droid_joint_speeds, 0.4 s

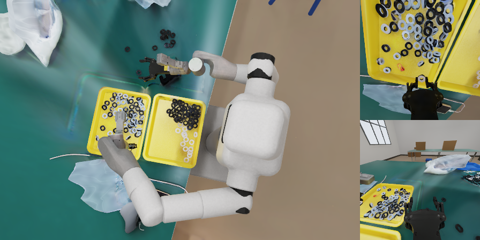R joints -20 10 0 -121 10 24 5, 462 -228 152, 96 14 -25, 15 -99 0, 70. L joints -103 17 134 -73 -71 47 -38, 474 127 58, 0 0 -100, -96 -28 0, 25. Camera 228 110 1465, 2 -11 -99, -98 -18 0

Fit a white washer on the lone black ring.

[0.00, 0.00, 0.00, 0.00, 0.00, 0.00, 0.00, 0.00, 0.19, 0.05, -0.18, 0.11, 0.25, 0.05, -0.07, 1.00]
